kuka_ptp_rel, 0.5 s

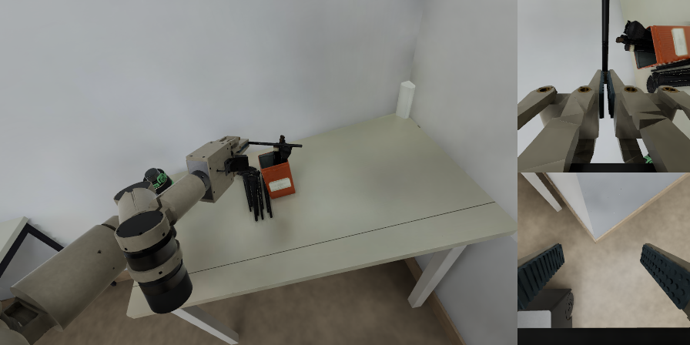R joints 117 -88 68 83 -11 -59 -154, 449 -434 -202, 41 -2 -91, -1 -100 2, 76. L joints -9 80 -11 -125 -5 129 7, 609 340 285, 89 23 -40, -40 -3 -92, 3. Base. Head 32 50. Camera 297 22 624, 51 49 -70, 47 -84 -25

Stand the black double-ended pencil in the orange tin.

L: PTP_REL {A1 23.92, A2 -13.50, A3 -10.23, A4 0.08, A5 30.07, A6 -37.28, A7 68.84}
L: GRIP(0.0)
SET_base({forward 0.0, left 0.0, turn_left -0.04})
